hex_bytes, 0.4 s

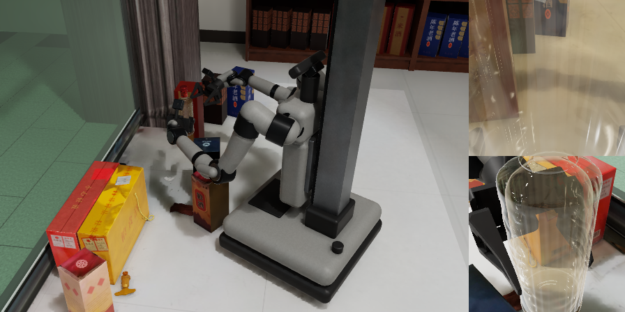R -156 956 1836, -67 30 -68, -71 0 71, 90. L -213 1024 1781, 31 26 92, 95 -1 -32, 68. Base. Camera 1379, 0 56 83, 100 0 0

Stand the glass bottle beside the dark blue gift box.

8257FD82780D8197F600C7FF8038078087FB7EF721800800800
